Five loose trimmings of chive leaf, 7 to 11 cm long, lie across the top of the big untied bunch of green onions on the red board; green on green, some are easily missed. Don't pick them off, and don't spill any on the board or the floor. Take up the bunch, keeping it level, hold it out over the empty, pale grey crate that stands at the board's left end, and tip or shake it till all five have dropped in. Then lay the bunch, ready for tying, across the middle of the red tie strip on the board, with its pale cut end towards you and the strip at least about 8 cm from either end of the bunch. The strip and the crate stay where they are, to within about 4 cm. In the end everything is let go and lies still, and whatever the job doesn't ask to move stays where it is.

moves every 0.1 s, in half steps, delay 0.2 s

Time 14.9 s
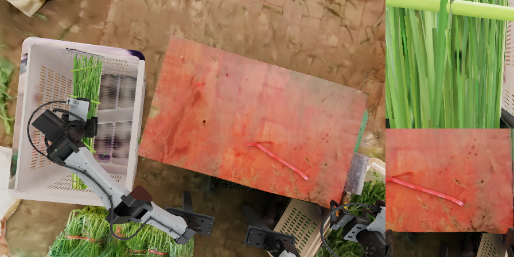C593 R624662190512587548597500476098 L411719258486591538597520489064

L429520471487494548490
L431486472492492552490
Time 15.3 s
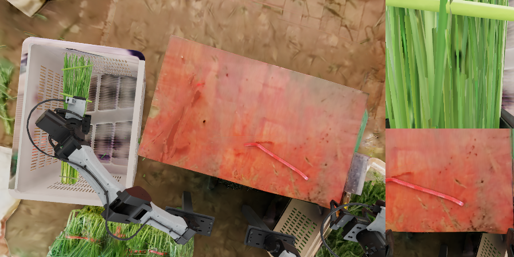C593 R624662190512587548597500476098 L399728260466585539590542488064

L450432479501492548490
L453444481500492544490
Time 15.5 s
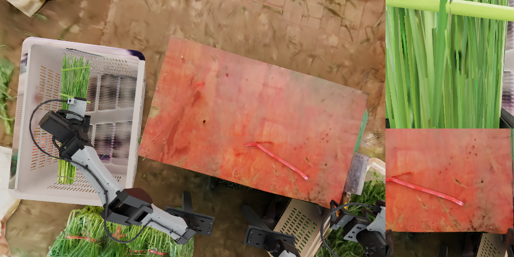C593 R624662190512587548597500476098 L396728259458582540586550488064

L462458476497490538490
L464464477496490537490
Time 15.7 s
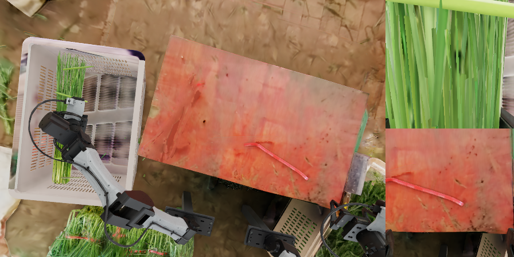C593 R624662190512587548597500476098 L393725260450575543580559489064

L466462477496490537490
L469454478498490536490
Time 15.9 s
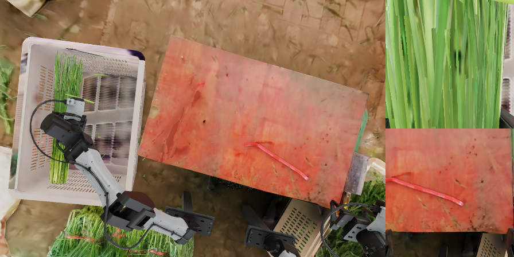C593 R624662190512587548597500476098 L391725260444571543575565490064

L470446482499488538490
L470442482501488537490
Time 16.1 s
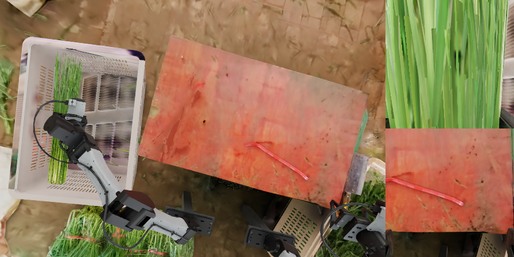C593 R624662190512587548597500476098 L389726260440567543571570489064

L473444481500488529490
L482448480498488521490
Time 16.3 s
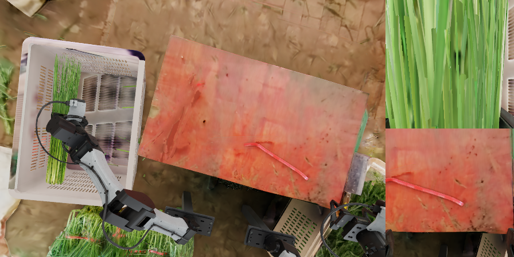C593 R624662190512587548597500476098 L387726259435563543566575490064

L484448482499488517490
L485446484501488516490
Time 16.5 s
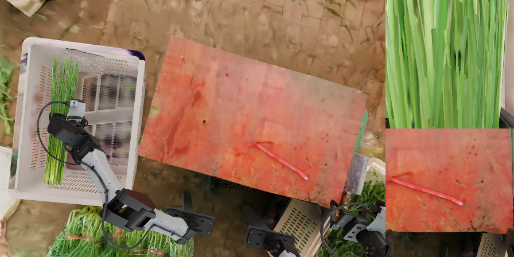C593 R624662190512587548597500476098 L386726259433560543563577490064

L485444486503490516490
L485446486502490514490
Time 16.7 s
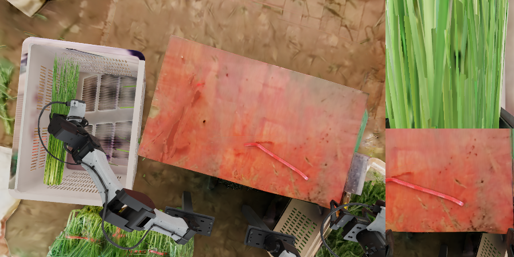C593 R624662190512587548597500476098 L386726259432560542562578489064

L488450487501490512490
L489466491502492508490
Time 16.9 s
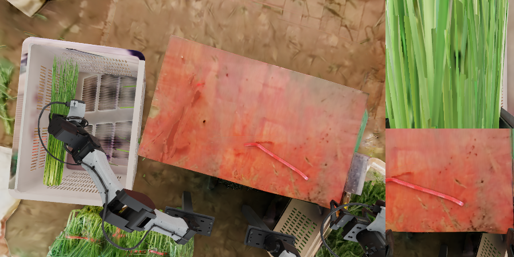C593 R624662190512587548597500476098 L386725258431559542561579490064

L494486493501494504490
L499506496
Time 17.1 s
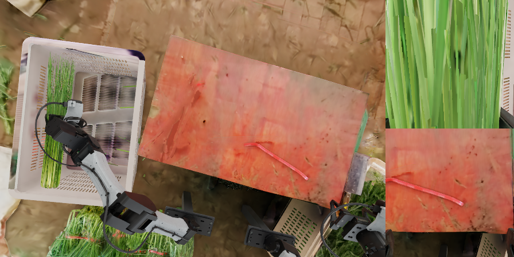C593 R624662190512587548597500476098 L385720258428556541558581492064

L502516499
L502514501
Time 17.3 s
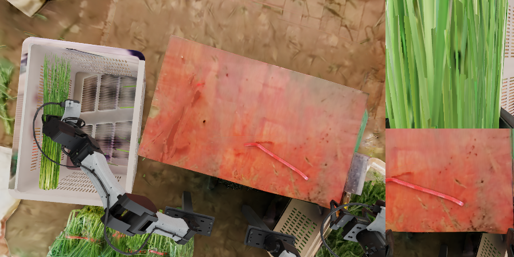C593 R624662190512587548597500476098 L384717257426554540557582493064

L502514501
L502514501
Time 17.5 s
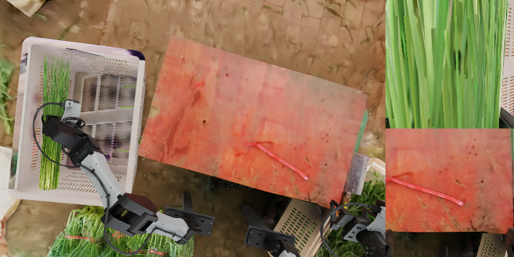C593 R624662190512587548597500476098 L384717257426554540557582493064

L519514501498502494490
L533514499497504490490
L562510498497506482490
L580490502500508479490
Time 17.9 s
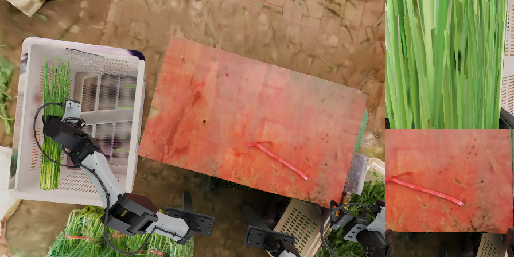C593 R624662190512587548597500476098 L385719256427556539558581492064

L583466507507510481490
L584456511509510483490
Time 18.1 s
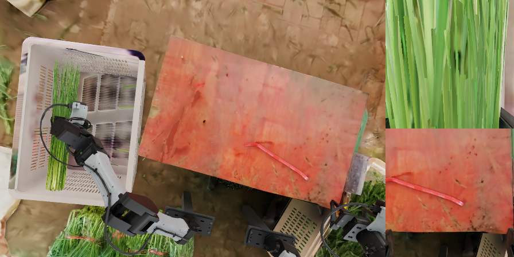C593 R624662190512587548597500476098 L390724255431562536563577487064

L588466508508510479490
L593482504505510474490
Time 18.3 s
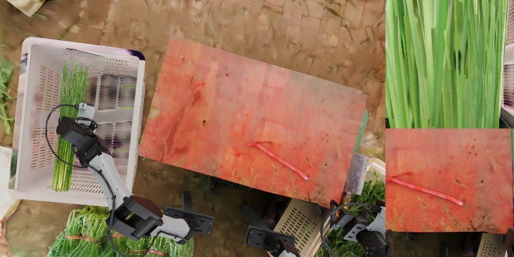C593 R624662190512587548597500476098 L397723254435566538566574486064

L568496505504506478490
L568500505504506478490
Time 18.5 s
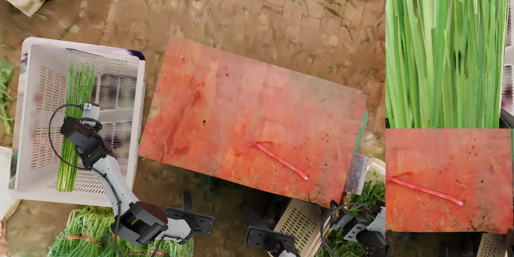C593 R624662190512587548597500476098 L404720254439569539569570484064

L576500503501506477490
L591498498500508473490
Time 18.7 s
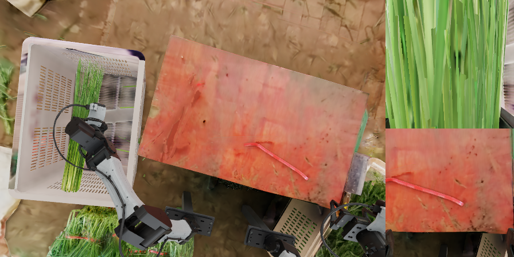C593 R624662190512587548597500476098 L410720255443572540573567483064

L568492505503508480490
L571490508505508480490
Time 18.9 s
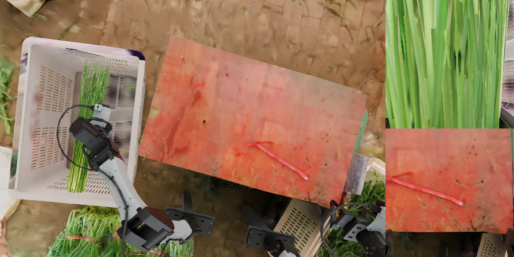C593 R624662190512587548597500476098 L415721253448576539576562481064

L580496502501508477490
L594502495498508473490
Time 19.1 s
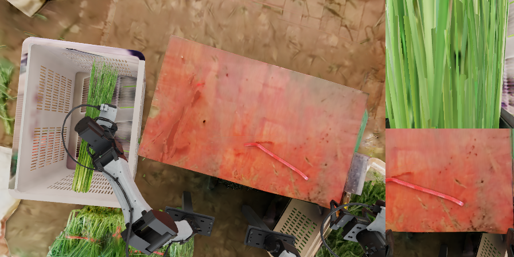C593 R624662190512587548597500476098 L421720254452578540578559479064

L573502501500506479490
L574502503501506477490
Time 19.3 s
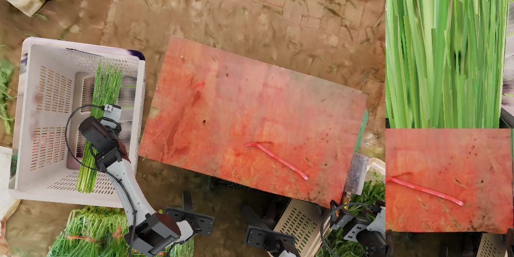C593 R624662190512587548597500476098 L427719253456581539581555477064

L580504497499506475490
L594506493496506472490
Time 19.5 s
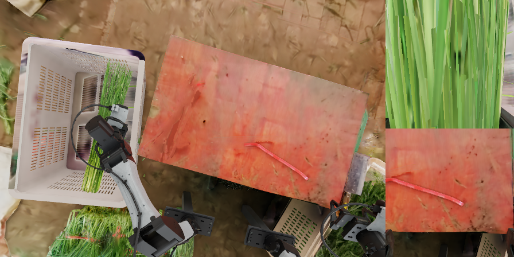C593 R624662190512587548597500476098 L433719253461583540582551475064

L575504499499506475490
L578504502499506475490
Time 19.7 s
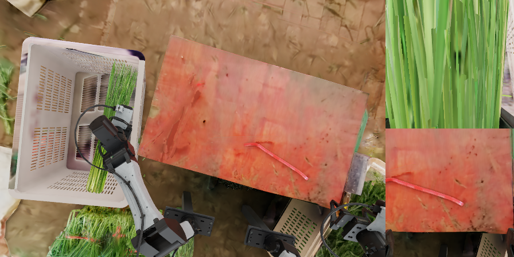C593 R624662190512587548597500476098 L438719252465585538584547473064

L582506497497506474490
L595510491494506473490
